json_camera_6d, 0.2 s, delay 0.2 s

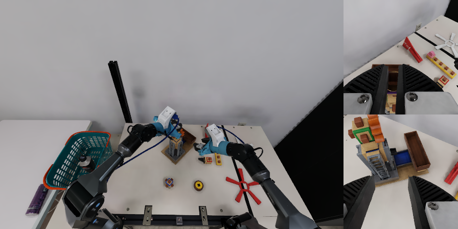R 146 147 726, -47 4 88, 84 -31 46, 47. L 30 50 728, 58 -9 81, 73 50 -47, 13. Camera 853, 3 -70 -71
{"right": {"position": [0.146, 0.147, 0.726], "rotation": [-0.291, -0.951, -0.107, 0.835, -0.307, 0.456], "gripper": 0.047}, "left": {"position": [0.030, 0.050, 0.728], "rotation": [0.362, -0.863, -0.352, 0.730, 0.498, -0.469], "gripper": 0.013}}

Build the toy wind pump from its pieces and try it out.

{"right": {"position": [0.146, 0.147, 0.726], "rotation": [-0.291, -0.951, -0.108, 0.836, -0.308, 0.455], "gripper": 0.048}, "left": {"position": [0.030, 0.060, 0.736], "rotation": [0.364, -0.862, -0.353, 0.729, 0.500, -0.468], "gripper": 0.000}}
